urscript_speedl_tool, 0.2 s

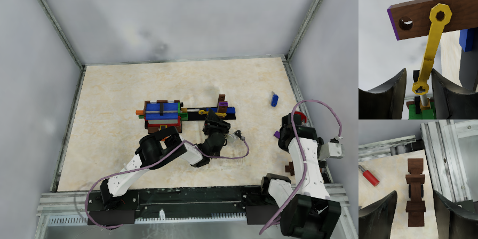R 450 833 296, 79 59 -14, -19 1 -98, 53. L 102 866 538, 19 6 98, -16 99 -2, 34. Camera 963, -3 86 51, 100 4 0

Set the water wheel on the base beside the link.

speedl(in_tool([0.000, 0.000, 0.000, 0.00, 0.00, 0.02]), a=5) # right
rq_move(105) # right
speedl(in_tool([-0.007, 0.009, -0.007, 0.00, 0.00, 0.00]), a=5) # left
rq_move(108) # left
